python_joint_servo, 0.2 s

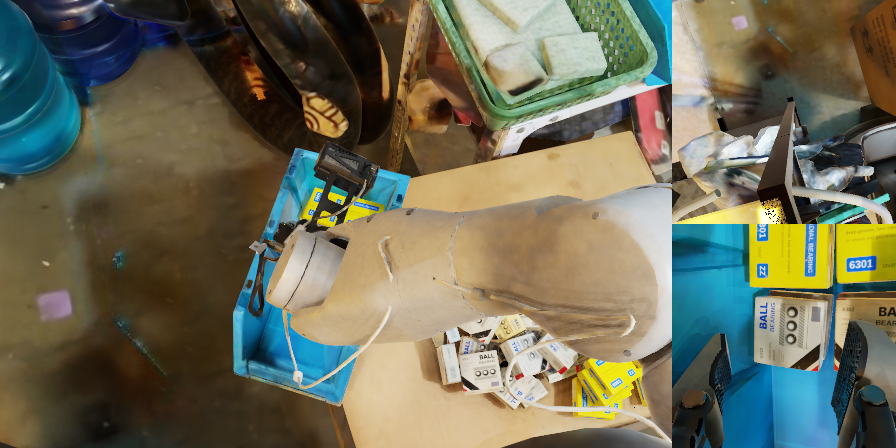R joints 18 -97 -58 -76 132 23 -33, 514 -37 82, 51 -6 -86, -56 -78 -27, 58. L joints 117 15 -147 -106 -14 11 -72, 461 341 474, 54 -14 -83, -29 -96 -3, 121. Camera 186 27 1016, 34 -9 -94, -26 -96 0
right.servo_j([0.307, -1.688, -1.006, -1.331, 2.296, 0.399, -0.574])
right.gripper.move(0.058)
left.servo_j([2.036, 0.255, -2.569, -1.854, -0.249, 0.199, -1.250])
left.gripper.move(0.121)

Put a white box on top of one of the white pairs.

right.servo_j([0.390, -1.690, -0.981, -1.392, 2.337, 0.451, -0.613])
right.gripper.move(0.059)
